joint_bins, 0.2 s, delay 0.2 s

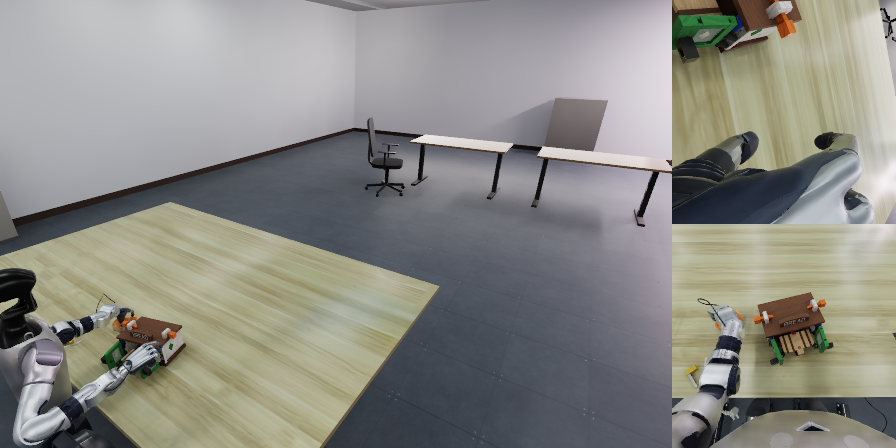R joints 39 -47 -20 -41 -34 8 -16, 243 -251 215, 73 29 -62, 68 -20 70, 40, tips -2 70 136, 0 124 134, -12 81 87, -26 81 86, -39 85 77. L joints -37 10 4 43 92 32 -31, 375 255 33, 0 2 -100, 81 58 1, 71, tips -5 55 137, -6 145 132, 12 82 88, 27 82 88, 40 85 79. Camera -206 -1270 1109, 76 50 -41, 55 -84 0

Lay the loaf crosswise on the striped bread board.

128 128 128 128 128 128 128 123 128 128 128 128 128 128 128 128 128 128 128 128 128 128 128 127 128 128 129 127 128 128 208 128 128 128 128 128 128 128 128 128 128 128 128 128 128 128
